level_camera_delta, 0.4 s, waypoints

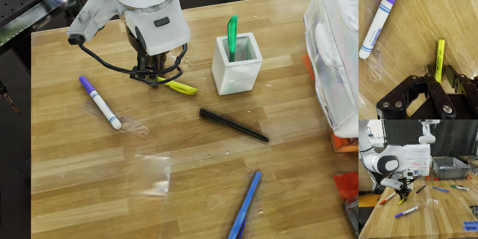R -46 523 359, 0 100 0, 36 0 93, 29. Camera 539, 0 89 45, 100 0 0

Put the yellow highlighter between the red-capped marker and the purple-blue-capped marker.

R500465500500500500501
